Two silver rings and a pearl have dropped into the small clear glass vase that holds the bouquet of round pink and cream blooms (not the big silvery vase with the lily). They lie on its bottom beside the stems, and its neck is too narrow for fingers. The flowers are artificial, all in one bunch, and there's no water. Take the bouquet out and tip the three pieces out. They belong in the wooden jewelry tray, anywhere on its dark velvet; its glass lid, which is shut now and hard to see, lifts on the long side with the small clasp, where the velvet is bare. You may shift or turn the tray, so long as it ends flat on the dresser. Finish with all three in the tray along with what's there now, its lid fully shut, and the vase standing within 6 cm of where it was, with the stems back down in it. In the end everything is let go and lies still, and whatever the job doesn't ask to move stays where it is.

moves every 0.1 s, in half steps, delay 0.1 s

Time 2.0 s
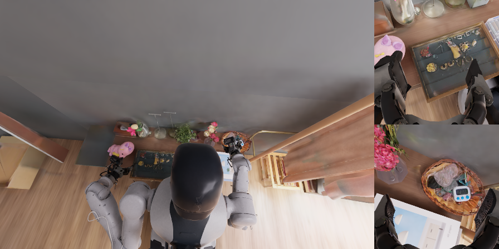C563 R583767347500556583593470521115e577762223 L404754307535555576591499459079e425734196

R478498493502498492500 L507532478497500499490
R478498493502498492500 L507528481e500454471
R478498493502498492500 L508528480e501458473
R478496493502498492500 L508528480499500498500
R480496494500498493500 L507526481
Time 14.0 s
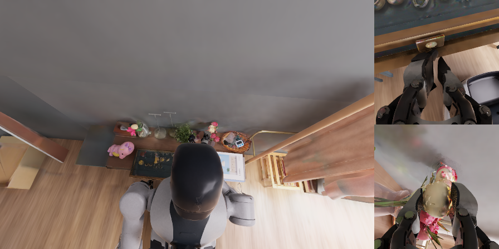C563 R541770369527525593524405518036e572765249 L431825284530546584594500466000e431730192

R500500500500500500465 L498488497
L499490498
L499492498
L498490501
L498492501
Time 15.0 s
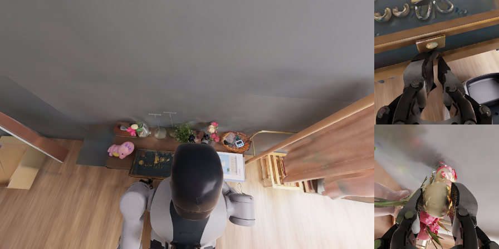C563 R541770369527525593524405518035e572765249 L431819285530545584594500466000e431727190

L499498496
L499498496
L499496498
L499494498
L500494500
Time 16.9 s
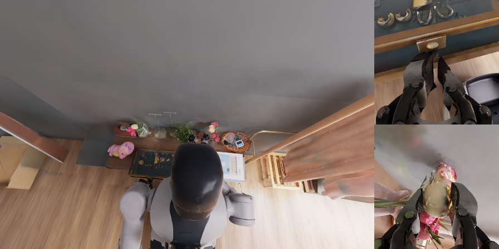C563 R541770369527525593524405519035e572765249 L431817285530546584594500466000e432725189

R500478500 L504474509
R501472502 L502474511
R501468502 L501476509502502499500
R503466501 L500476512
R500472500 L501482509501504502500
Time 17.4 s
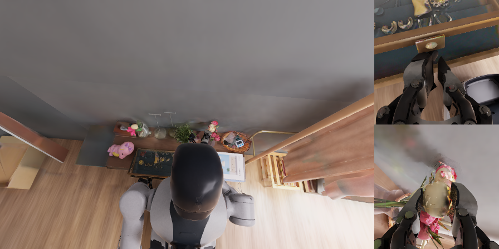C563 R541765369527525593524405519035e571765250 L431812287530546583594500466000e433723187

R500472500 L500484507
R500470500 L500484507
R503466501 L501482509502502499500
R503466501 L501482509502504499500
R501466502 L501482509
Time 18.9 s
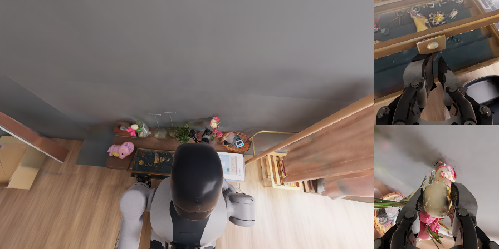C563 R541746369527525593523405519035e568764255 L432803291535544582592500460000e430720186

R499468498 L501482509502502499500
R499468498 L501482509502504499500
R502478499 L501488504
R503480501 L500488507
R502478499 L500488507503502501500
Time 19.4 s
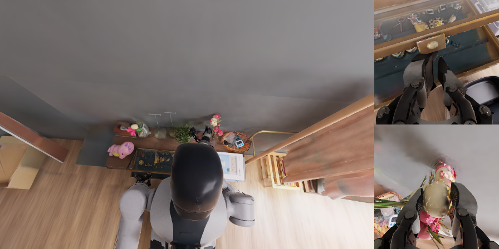C563 R541740369527525593524405519035e564764256 L432799292537544582591500459000e429719186

R500472500e475500502 L501486509
R500476500e476500499 L502488506502502499500
R500476500 L503486508503502498500
R502472499 L502482511
R502472499 L502482511502504499500
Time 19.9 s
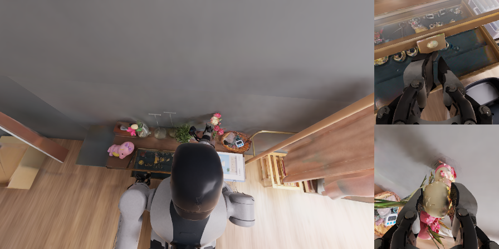C563 R541734369527525593524405519035e560764257 L432797293538542582591500458000e429719186

R500472500 L500482512502504499500e484496501
R500470500 L500480514504504499500
R500478500 L501486509
R502482499 L502484511
R502484499e484498501 L502480513502504499500
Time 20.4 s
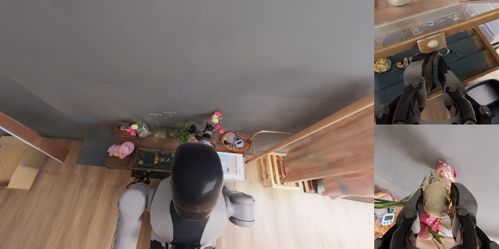C563 R540729369527525593524405519035e557763260 L432793295541541582590500456000e426718186

R502486499e486498500 L502484511
R500494500 L501494504
L501498504
L501498504
L502498503
L501498502
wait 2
R512500497498496504490 L500490507502502499500
R523500495495494508490 L500484512
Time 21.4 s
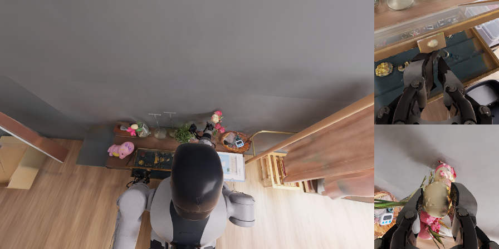C563 R541727369526525593524405519034e555763260 L432791297542540581589500454000e425718186

R532500494495496510490 L502482513503502501500
R532502494495496510490 L502486511503502501500
R532502494493496512490 L501488509502504499500e476494504
R522502493494498506490 L500492507e476492504
R520500494497498507490e521502503 L499496503
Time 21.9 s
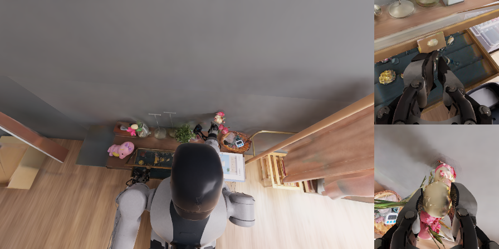C563 R547727367519532593531408525034e556763258 L432787300544538581588500452000e423718187

R522504493495494510490e528502503 L501496502
R538500492495496508490 L501492504502502499500
R538500492495498508490 L501492504
R527502494495498508490 L499494506
R523504492495496510490e524500504 L499494506e485492503
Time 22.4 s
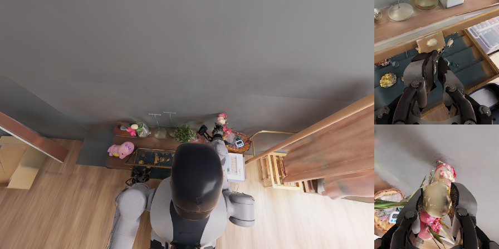C563 R553728366513538592537412531034e558763258 L432786301546537581587500451000e421718187

R525504491495496510490e535500503 L499494506e481492503
R537502490494498506490 L503496501
R534502490495498508490 L504496502500502500500
R532502491495498510490e537498502 L502496503
R529506490494498509490e544498502 L501496504
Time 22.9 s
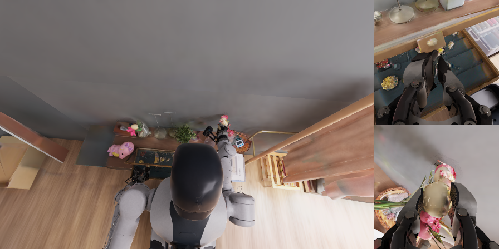C563 R559729363504543590544418537034e562763258 L433784302546537581587500450000e418717188

R535502491496500505490 L501494504502502499500
R531504489495498508490 L499494506
R530508487494498509490e543498493 L499494506
R532510486494498509490e556496490 L499496506
R534508487494498506490 L501494504e483494504
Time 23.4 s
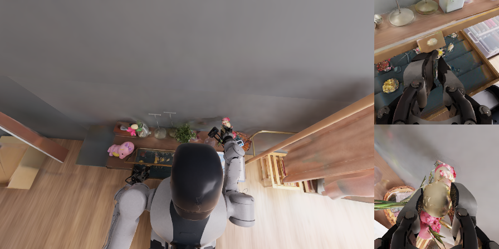C563 R564731361497548588549425543034e571763258 L433783304547536581586500450000e417717188

R534508487494500509490 L501494504502502499500e482494505
R523506492496500505490e554492488
R521508491496500505490e570488483 L501500502
R526512488495498503490 L501498504
R531514485494500506490 L501496504
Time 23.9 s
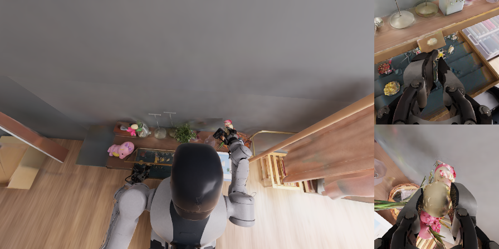C563 R570733358491551586554430547034e582761255 L433782305548535581586500449000e415717189

R528514484494500509490e558484472 L501494504500502500500
R528514484494498509490e572478467 L501494504
R535516484492498505490 L499494506
R528514489493500504490 L501496504
R524512489494502506490e548478471 L501496504502502499500
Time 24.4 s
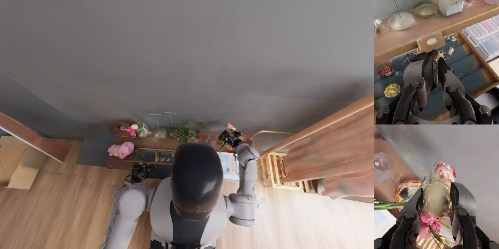C563 R576735354485554583558437551034e593758249 L433780306548535580586500448000e414717190

R520514487495500508490e559472462 L499496506e484498505
R530520483493500504490 L499496506e484496505
R528520481493500507490 L499498503
R527518482494500509490e541474461 L501498502
R525518484494500509490e549466458 L499498503500502500500
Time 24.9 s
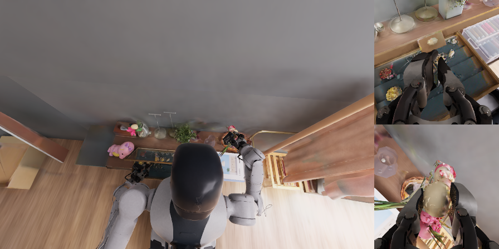C563 R580738351480555581563444554034e601754241 L433779307549534580585500447000e412717191

R527520482492502505490 L501496504
R525518484492502505490 L499496506
R522518483493502507490e525476465 L501496504
R524520482494502509490e527472461 L501496504
R523522480493502507490 L501496504502502499500
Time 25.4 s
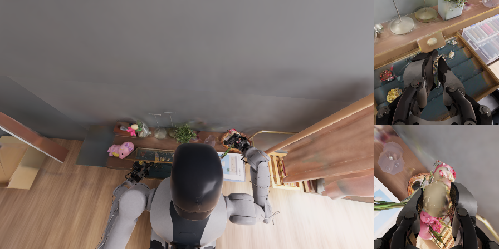C563 R585742347476557578567452556034e608749233 L433778308550534580585500447000e412717191

R523522480493502507490 L499496506
R521520481494500509490 L499498506
R520520482495502510490e506486470 L499498506
R514514488497502507490e512482475 Le488496503
R515516486495502503490 L499496503e486494504
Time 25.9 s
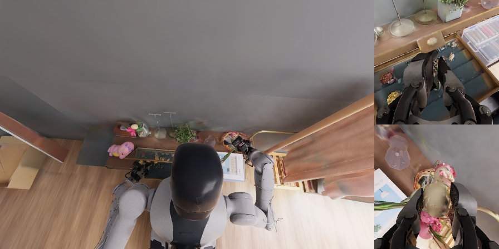C563 R590746343472559576571459558034e609747226 L433777310551533580584500446000e411718192

R516518485494502506490 L501498502500502500500
R517522482494504509490 L501498502
R517522482495504510490 L501498504
R517522482494502509490e505484471 L501496504500502500500
R518522481494504509490e509480470 L499496506
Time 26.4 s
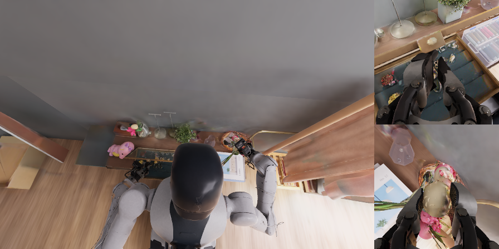C563 R593750339469559574574466558034e608746221 L433777311552533579584500445000e409717193

R520522480493504507490 L499496506
R513514487496502505490
R511514488497502507490 L499498503
R512518485497504509490e501486476 L501496504502502499500
R515524483495506508490e503482472 L500496507
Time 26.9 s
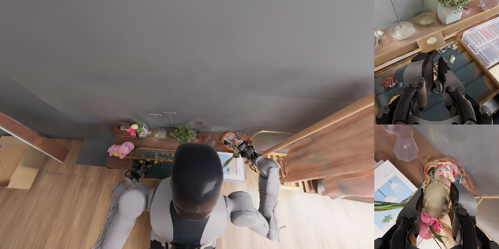C563 R596754335467560573577473557034e609744216 L433776312552532579583500445000e408717193

R516526480494504506490 L499498506
R516524480495504508490 L498498504
R516522480495504510490 L499498506
R514522481495504510490e502484477 L499496506
R515522483495506508490e502480475 L501496504502502499500
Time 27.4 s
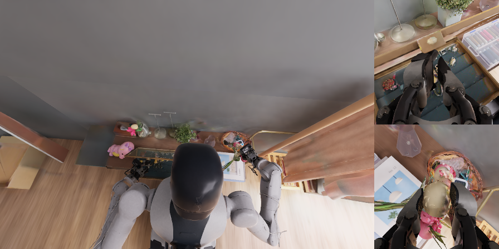C563 R600759330465560572581481555034e607742210 L433775313553532579583500444000e407718194

R516526480494506506490 L502496506e486498507
R514524481495506508490 L500496507e486498507
R514524481497506509490 L501498504
R514524481497506509490e500484478 L501498504500502500500
R514524481497506509490e505478478 L499498506
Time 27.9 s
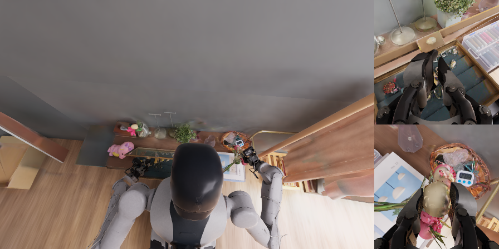C563 R603764326464559572585488552034e606740206 L434774315554531578582500443000e405718195

R510520486496504505490 L498498504
R510518489496506505490 L498500504
R510520486495506508490 L499498506
R513526484497508509490e501486483 L500496507502502499500
R513526484497508509490e500482481 L500496507
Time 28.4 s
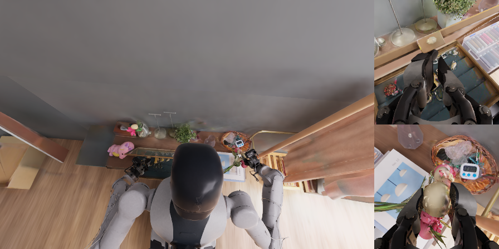C563 R605769323464558573588495548033e605738202 L434773316555530578582500442000e404719196

R514528481495508508490 L498496508
R510516489498504504490 L499498506
R510518489499506506490 L500498507
R511522488498508508490e502486489 L501496509500502500500
R513528484497508509490e505482485 L499494510e483498511
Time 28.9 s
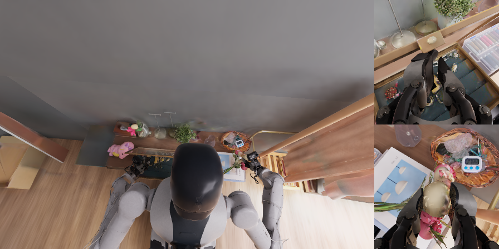C563 R608773320464557574590501543033e604736199 L434772318556529578581500442000e403720198

R513530484495508508490 L499496510502502499500e483498511
R511526488498508508490 L499498510
R511526491499508510490 L499498510500502500500
R509524492498508508490e504490495 L499496510
R508520495500508507490e508486495 L498498508500502500500
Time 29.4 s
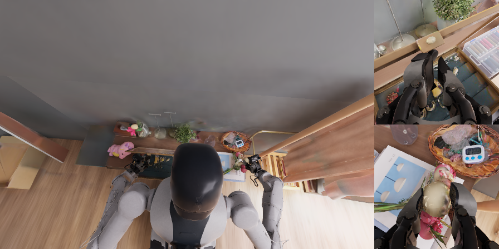C563 R611779317465555576593508536033e603735197 L434770320557528577580500440000e400720200

R507520493499504506490 L499498510
R508520495498504504490 L499498510502502499500
R506516498499504503490 L500498507
R506514501501504504490 L500498507
R507514500501504504490e507492500 L500498507
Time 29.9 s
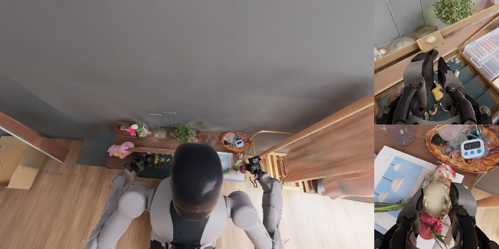C563 R612783316466554577594512533033e603734196 L434769323559527576579500439000e399721202

R504510499e512486500 L501500504
R501512497 L501500504500502500500
R502512499498502501490 L499500506e487496509
R503510501 L499500506
R504508502 L501500504
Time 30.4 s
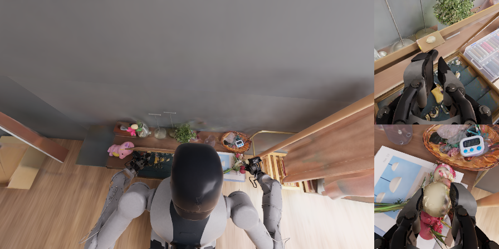C563 R613786316467553578594513531033e604733196 L434769324560527576579500438000e397722204

R503508501499502503490e510490501 L501500504500500500500
R504510499e513488501 L499500506
R503510498 L499500506502502499500
R502510499 L499500506
R502510499500502500490 L499500506
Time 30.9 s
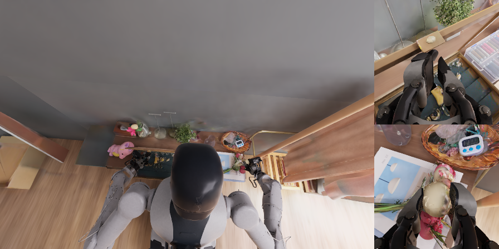C563 R614787316467552579594515530033e606732197 L434768326560526575578501437000e396722205

R502510499 L500500507
R502512499e510490501 L500500507
R502512499e514486503 L500500507500502500500
R502514496 L499500506
R502512496
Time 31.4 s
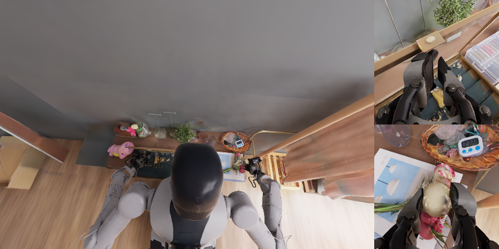C563 R614788317467551580594515529033e607731197 L435767327561525575577501437000e395723207

R501510494
R501508494
R502508496
R501508497
R501506497
R501504497
R499504498
R499504498
R499504498
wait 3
R499502498498500501540
R499502498498500501540
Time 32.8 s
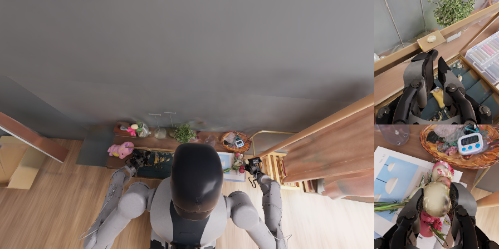C563 R614789316468552579595515529036e607730197 L435768328561526575577501437000e395723207

R500500500500500500540
R501494504503500501540
R501494504503500501536
R501496502500500500523
R501496502500500500508
